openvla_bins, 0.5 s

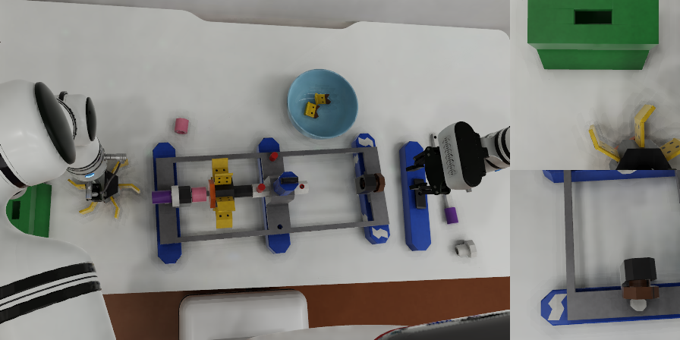R 311 13 859, -36 24 90, -11 -97 21, 30. L -277 20 801, -18 23 96, -5 -97 23, 35. Camera 892, 17 -23 -96

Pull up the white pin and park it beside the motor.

101 133 142 129 129 130 130 132 125 112 128 128 128 159
